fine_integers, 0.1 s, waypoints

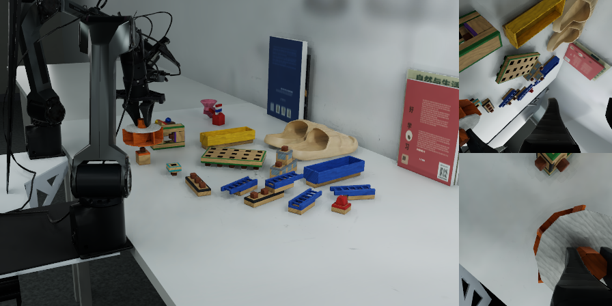R 211 105 114, 20 18 -96, 69 -73 0, 24. L 346 255 214, 54 -68 -51, 71 3 71, 49. Camera -200 -1169 451, 44 84 -30, 89 -46 1
21080,10543,11406,-28050,-11151,-3843,2379,34638,25474,21394,16865,12525,374,4935

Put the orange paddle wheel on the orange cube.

20892,10292,11398,-28145,-11167,-3713,0,34686,25466,21426,16884,12542,384,5026
